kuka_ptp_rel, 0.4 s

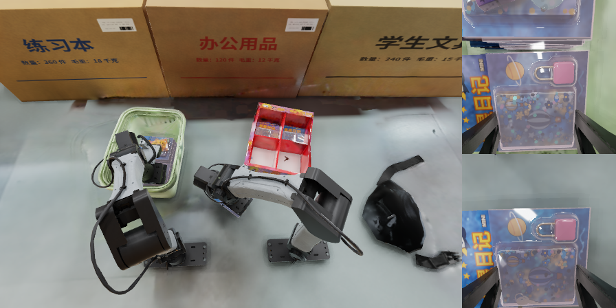R joints 59 92 56 -56 13 100, 166 2 57, 18 -14 -97, -65 -76 -1, 68. L joints 22 80 49 -47 6 28, 255 285 76, 24 -2 -97, -11 -99 0, 70. Camera -108 34 867, 49 -3 -87, -4 -100 1

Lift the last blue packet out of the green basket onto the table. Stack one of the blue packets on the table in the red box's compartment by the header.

R: PTP_REL {A1 -9.95, A2 -3.66, A3 16.73, A4 -17.06, A5 -2.13, A6 -3.86}
R: GRIP(63.0)
L: PTP_REL {A1 0.88, A2 -1.16, A3 18.40, A4 -17.35, A5 1.44, A6 0.60}
L: GRIP(63.9)
